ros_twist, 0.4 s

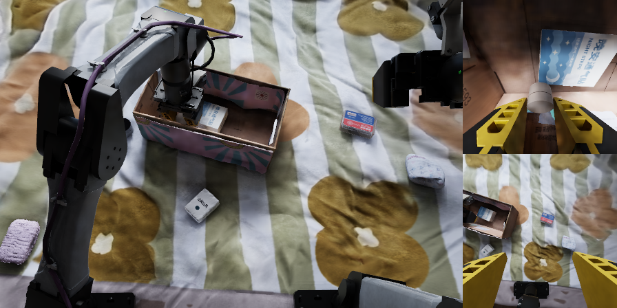R 281 -294 345, 48 -1 -88, 2 -100 2, 93. L 402 78 76, -11 0 -99, -30 -95 4, 33. Camera -6 -9 704, 45 -4 -89, -1 -100 3

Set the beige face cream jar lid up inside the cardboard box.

right_twist: {linear: {x: 0.000, y: 0.000, z: 0.000}, angular: {x: 0.00, y: 0.00, z: 0.00}}
right_gripper: {position: 0.093}
left_twist: {linear: {x: -0.003, y: 0.024, z: 0.048}, angular: {x: -0.03, y: -0.09, z: 0.00}}
left_gripper: {position: 0.028}
